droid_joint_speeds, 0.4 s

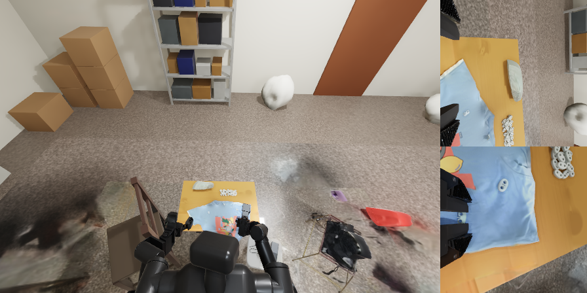R joints -2 -15 14 -112 -73 57 -70, 419 -171 16, 49 -10 -87, -21 -98 0, 16. L joints 22 15 17 -160 47 78 19, 369 221 199, 79 -13 -60, -14 -99 2, 82. Camera -40 -10 1309, 67 1 -75, 3 -100 1

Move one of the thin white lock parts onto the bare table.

[-0.04, -0.04, -0.01, -0.09, -0.23, 0.03, -0.22, 1.00, 0.00, 0.00, 0.00, 0.00, 0.00, 0.00, 0.00, 0.00]
